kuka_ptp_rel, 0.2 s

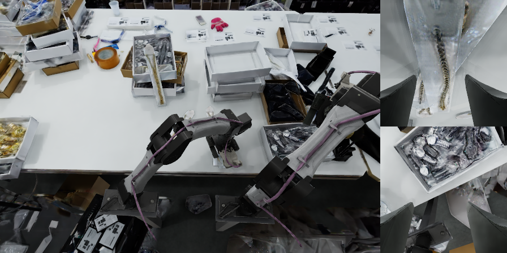R joints -46 83 100 -78 -11 -18, 219 -424 283, 47 -21 -86, -43 -90 -1, 69. L joints -57 131 105 -65 -1 101, 273 -120 19, 1 3 -100, -38 92 2, 64. Camera -153 -22 878, 51 3 -86, 5 -100 0

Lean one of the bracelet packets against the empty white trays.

R: GRIP(69.6)
L: PTP_REL {A1 0.09, A2 0.23, A3 -0.81, A4 1.18, A5 0.00, A6 0.09}
L: GRIP(64.0)
